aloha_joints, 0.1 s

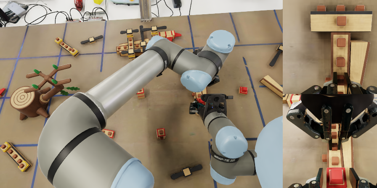R joints 91 -64 150 -222 -91 1, 469 -231 51, 71 0 -71, 0 -100 0, 46. L joints -129 -140 -61 -69 90 -39, 536 -230 46, 0 -1 -100, 0 -100 1, 14. Camera 181 -18 786, 41 5 -91, -2 -100 -7
[-2.250, -2.450, -1.063, -1.203, 1.571, -0.672, 0.16, 1.589, -1.112, 2.616, -3.870, -1.584, 0.014, 0.53]

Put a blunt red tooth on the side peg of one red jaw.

[-2.250, -2.450, -1.063, -1.203, 1.571, -0.672, 0.00, 1.589, -1.110, 2.616, -3.870, -1.584, 0.014, 0.52]
